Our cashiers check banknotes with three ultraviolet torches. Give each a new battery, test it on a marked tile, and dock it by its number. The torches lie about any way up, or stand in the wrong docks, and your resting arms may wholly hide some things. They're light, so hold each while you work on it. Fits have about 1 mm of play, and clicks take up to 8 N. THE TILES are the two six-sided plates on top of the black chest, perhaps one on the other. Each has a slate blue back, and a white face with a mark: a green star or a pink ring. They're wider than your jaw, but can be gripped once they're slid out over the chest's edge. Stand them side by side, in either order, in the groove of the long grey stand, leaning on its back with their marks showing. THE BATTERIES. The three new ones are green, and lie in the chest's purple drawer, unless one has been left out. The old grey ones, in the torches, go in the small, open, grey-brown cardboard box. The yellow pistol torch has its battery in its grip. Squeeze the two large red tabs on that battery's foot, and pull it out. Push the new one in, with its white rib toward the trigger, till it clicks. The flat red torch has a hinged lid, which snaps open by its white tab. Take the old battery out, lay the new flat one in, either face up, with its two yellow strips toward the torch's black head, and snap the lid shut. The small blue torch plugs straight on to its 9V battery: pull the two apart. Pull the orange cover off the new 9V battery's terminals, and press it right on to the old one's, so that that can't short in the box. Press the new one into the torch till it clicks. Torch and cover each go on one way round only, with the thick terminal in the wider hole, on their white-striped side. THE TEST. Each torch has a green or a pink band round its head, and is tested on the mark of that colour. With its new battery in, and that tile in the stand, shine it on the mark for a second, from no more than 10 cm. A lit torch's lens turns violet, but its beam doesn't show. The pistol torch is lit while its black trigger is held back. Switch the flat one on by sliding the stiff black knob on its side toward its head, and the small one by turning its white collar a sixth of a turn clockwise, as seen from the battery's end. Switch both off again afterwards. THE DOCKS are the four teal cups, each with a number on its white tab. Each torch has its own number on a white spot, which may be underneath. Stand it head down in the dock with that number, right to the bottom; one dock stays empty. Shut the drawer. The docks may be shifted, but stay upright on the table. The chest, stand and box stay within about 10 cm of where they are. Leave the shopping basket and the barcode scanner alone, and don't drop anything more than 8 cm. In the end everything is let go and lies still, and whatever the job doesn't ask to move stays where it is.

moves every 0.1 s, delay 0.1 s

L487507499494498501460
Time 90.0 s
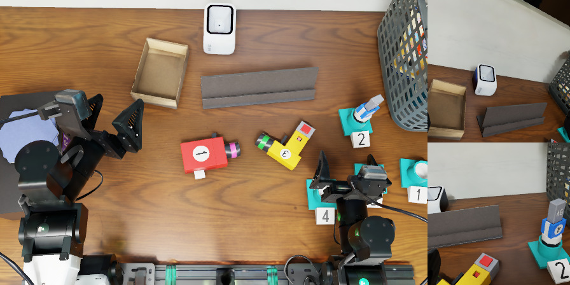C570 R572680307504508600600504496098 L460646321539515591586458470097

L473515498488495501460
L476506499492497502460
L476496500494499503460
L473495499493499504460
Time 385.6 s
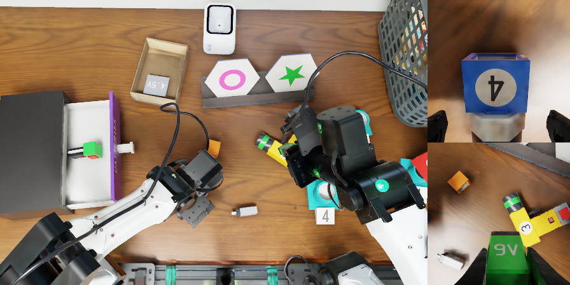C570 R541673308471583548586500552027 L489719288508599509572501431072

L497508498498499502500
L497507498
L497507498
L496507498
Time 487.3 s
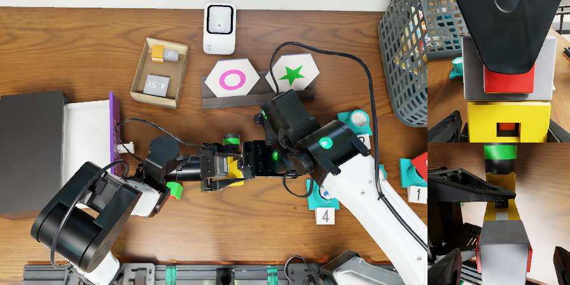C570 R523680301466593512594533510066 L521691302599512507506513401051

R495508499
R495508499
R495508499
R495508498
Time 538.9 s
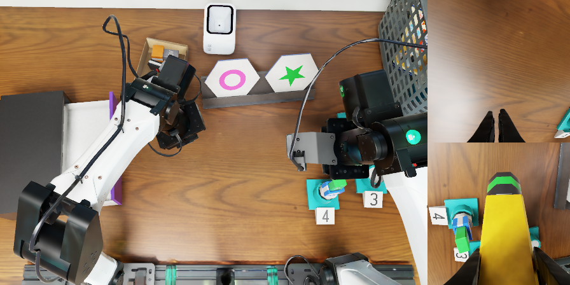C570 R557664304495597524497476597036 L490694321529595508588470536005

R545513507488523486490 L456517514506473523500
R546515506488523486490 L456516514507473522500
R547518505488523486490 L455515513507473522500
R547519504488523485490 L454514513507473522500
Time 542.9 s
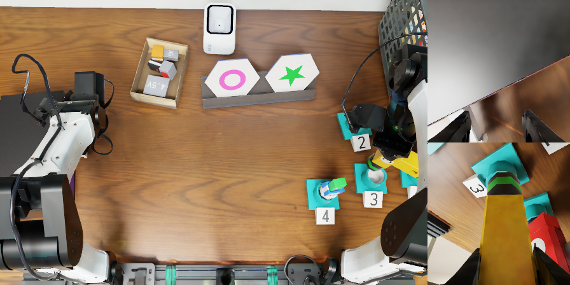C570 R598682309528594480553502585035 L417707326449584516535504594038

L511482511506498501500
L511484509504498500500
L512483510504499500500
L511483511505499500500
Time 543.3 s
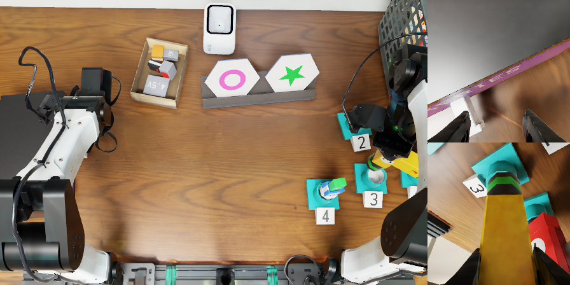C570 R598682309528594480553502585035 L420703327447584516534503594039

L511485510505499500500
L511485509504499500500
L511484509504499500500
L509486510505499501500
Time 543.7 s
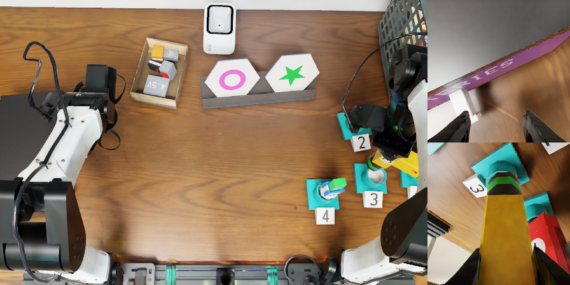C570 R598682309528594480553502585035 L422701327447584516533503594039

L507488509505499501500
L505490508504499500500
L505490508503500500500
L505490508503500500500
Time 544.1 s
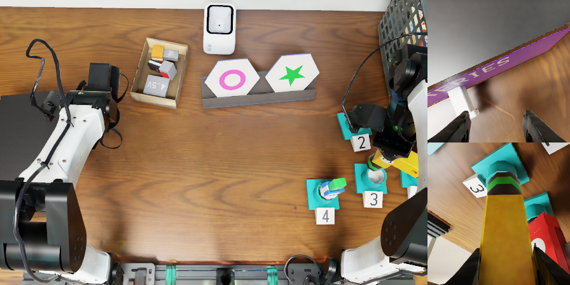C570 R598682309528594480553502585035 L423700327447583516533502594039

L505491508503500500500
L504493506
L502497503
L501499501
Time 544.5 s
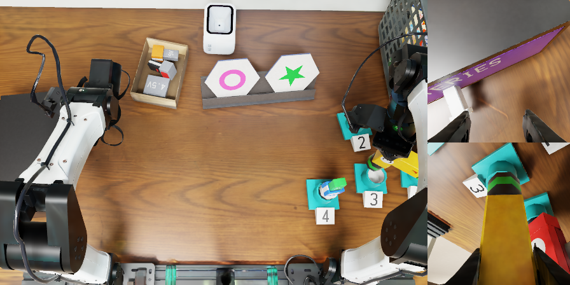C570 R598682309528594480553502585035 L424698329447583518533500594039

hold
hold
R503504498
R506508495
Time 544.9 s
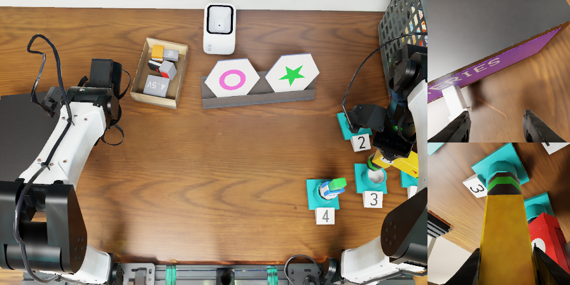C570 R598682309528594480553503585035 L424698329447583519533500595039

R505506496
R507503496
R507502497503500499490
R508502496503500499490
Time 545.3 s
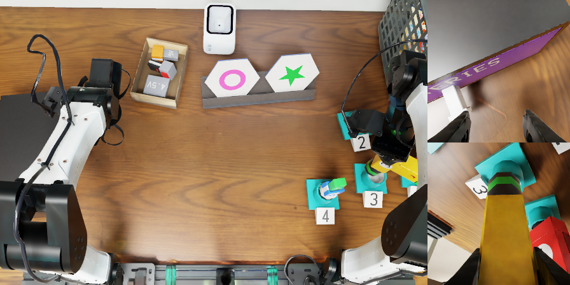C570 R598686308527594478553505585035 L424698329447583519533500595039

R506498497503500499490
R507496498504500498490
R507496498505500498490
R508497496504500498490
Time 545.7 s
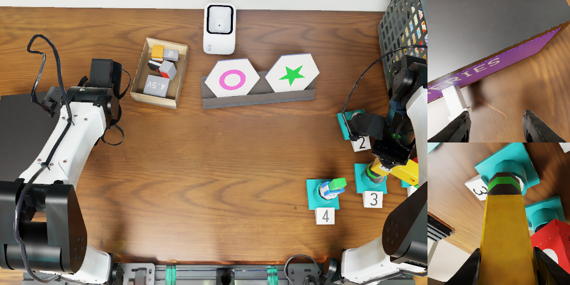C570 R600689307526594476554506584035 L424698329447583519533500595039

R508495496504499498490
R506492499505499498490
R505490500505499497490
R505490501505499497490
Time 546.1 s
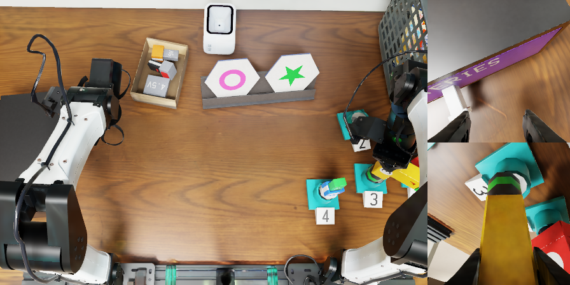C570 R601690305526594476554507584035 L424698329447583519533500595039

R505490501505499497490
R505490501505499497490
R504491500503499498490
R504495500
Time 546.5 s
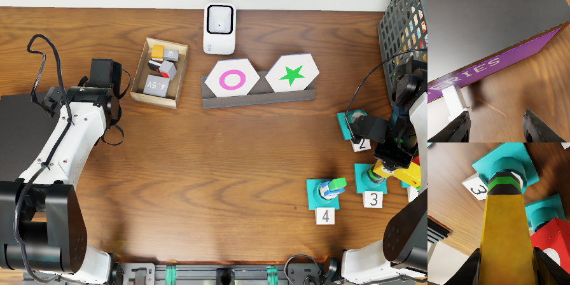C570 R601689306527594479554503584035 L424698329447583519533500595039

R503498500
R502499500
hold
hold
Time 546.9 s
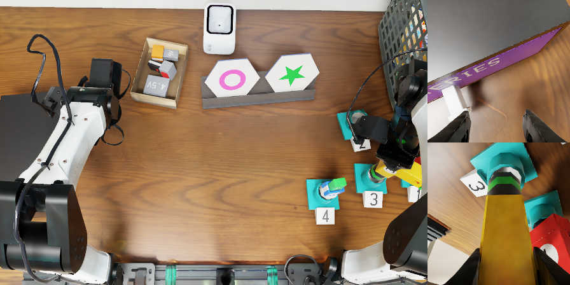C570 R602688305528594480553502585035 L424698329447583519533500595039

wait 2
R501502501
R503504500501501499490
R503507499
R503509497
R501509496
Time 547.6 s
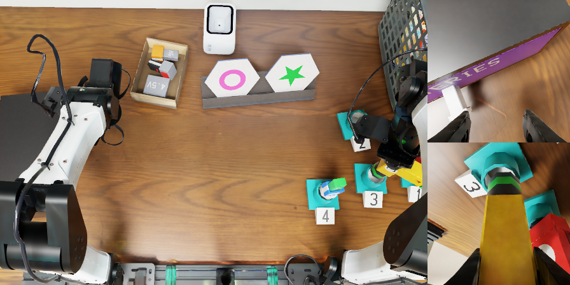C570 R603689306529594481554501584035 L424698329447583519533500595039

R500508497
R499509497
R499509498
R499510498
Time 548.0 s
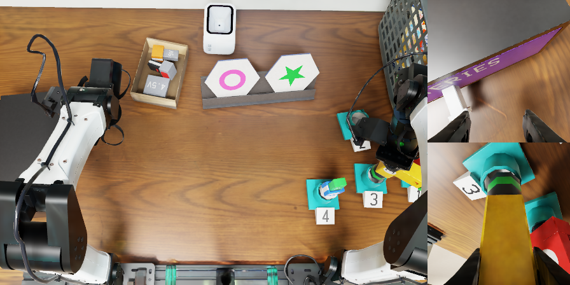C570 R603691306529594481554500584035 L424698329447583519533500595039

R499511497
R498511496
R498514496497500501490
R499516497497500501490
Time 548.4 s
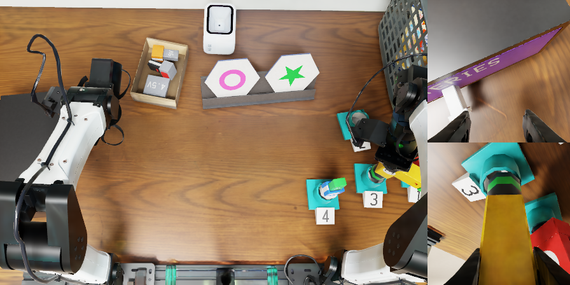C570 R603692306529594482554499584035 L424698329447583519533500595039

R500500500500500500490
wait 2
R501501502
R500494502
R500487502
R496481505
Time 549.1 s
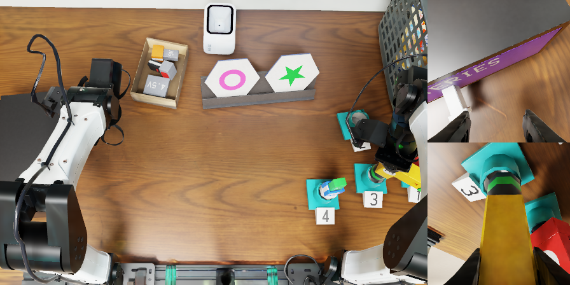C570 R603692305530594483554498584035 L424698329447583519533500595039

R492480508500500500490
R488481510499500501490
R484484512498500501490
R487493511
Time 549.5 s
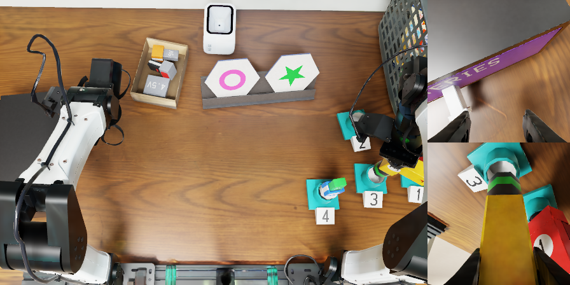C570 R602683306530594482554499584035 L424698329447583519533500595039

R491501508
R494504504
R495504503
R495504503
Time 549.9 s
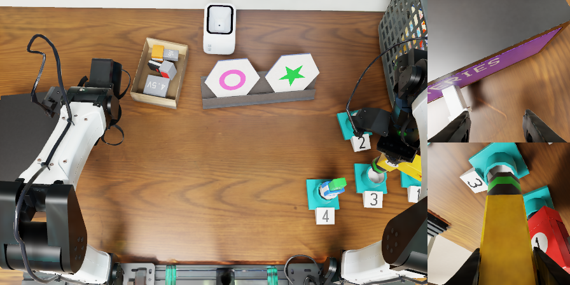C570 R600682308530594482554500584035 L424698329447583519533500595039

R497502502
R497501501
R498500500
hold
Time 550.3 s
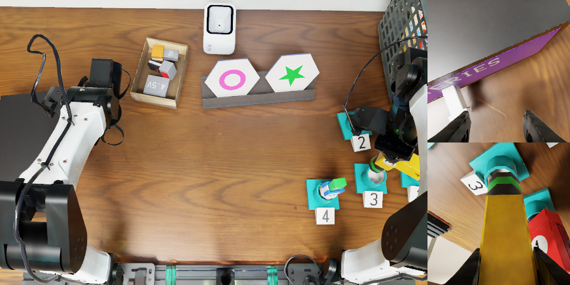C570 R599683308529594481554501584035 L424698329447583519533500595039

hold
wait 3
R503504498
R505507497
R506510495
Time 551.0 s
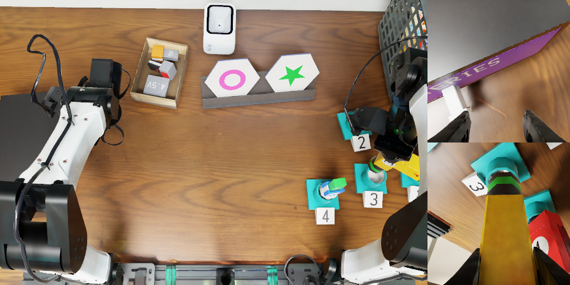C570 R599683309529594481554500584035 L424698329447583519533500595039

R504509493
R505509490497499500490
R507509490
R508510489
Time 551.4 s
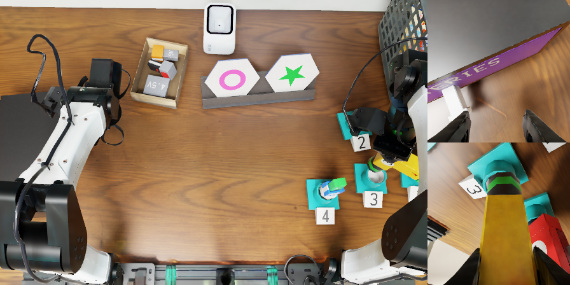C570 R599685309529594481553500585035 L424698329447583519533500595039

R509509489
R508506490
R506503491
R505501492
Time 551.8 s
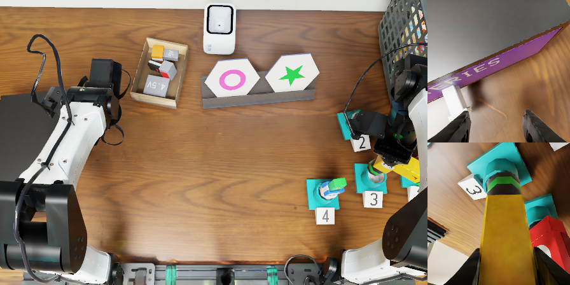C570 R600687308528594480553502585035 L424698329447583519533500595039

R504501493
R504501493
R504501493
R504499494
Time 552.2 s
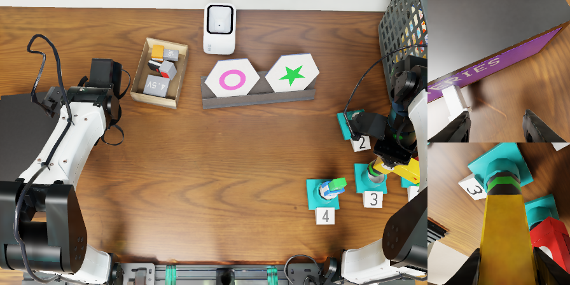C570 R601688307528594480553503585035 L424698329447583519533500595039

R503497496
R502497498
R502498499
hold
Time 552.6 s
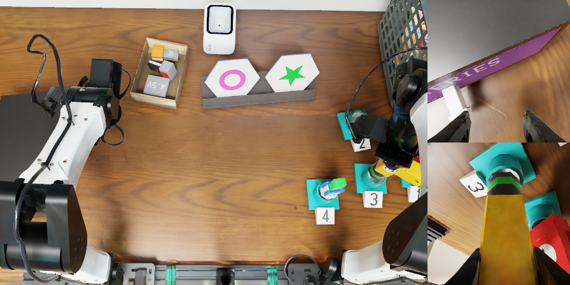C570 R601688306529594480553502585035 L424698329447583519533500595039

hold
hold
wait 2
R501503499
R502505498
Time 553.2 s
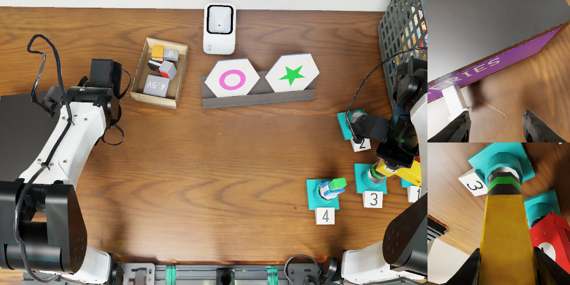C570 R602688306529594480553501585035 L424698329447583519533500595039

R503507497499500501490
R504506496
R502507498
R500507499
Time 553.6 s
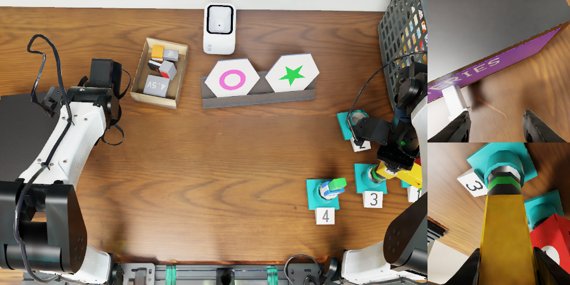C570 R603690305529594480554502584035 L424698329447583519533500595039

R499507500
R499507500
R499508500
R499509499
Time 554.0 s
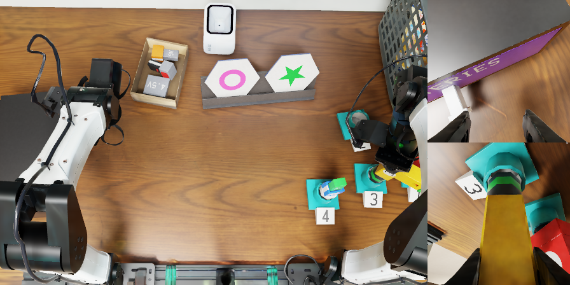C570 R603692305529594480553502585035 L424698329447583519533500595039

R499507499
R499507499
R499508500
R499508500
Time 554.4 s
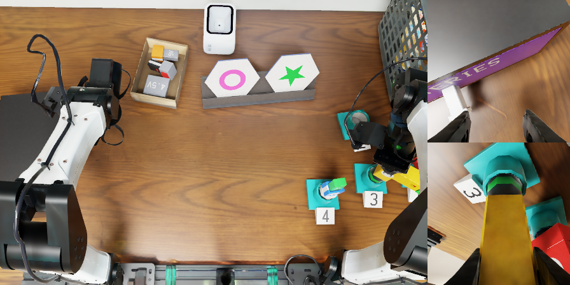C570 R603695305529594480553502585035 L424698329447583519533500595039

R499509500
R499510500
R499510499
R499510499
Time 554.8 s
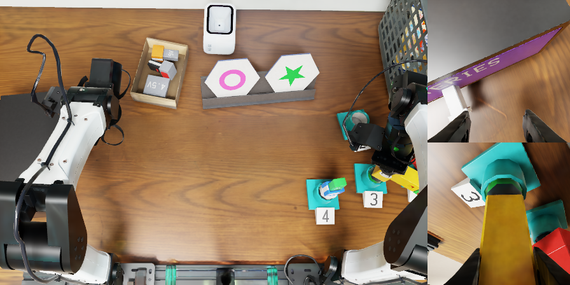C570 R603697305529594481553501585035 L424698329447583519533500595039

R499511500
R499510500
R499511500
R499513500
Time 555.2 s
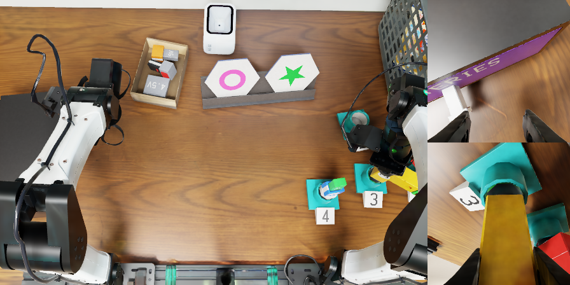C570 R603699305529594481553500585035 L424698329447583519533500595039

R499513500
R499514499497500501490
R499515500497500501490
R499516499496500501490
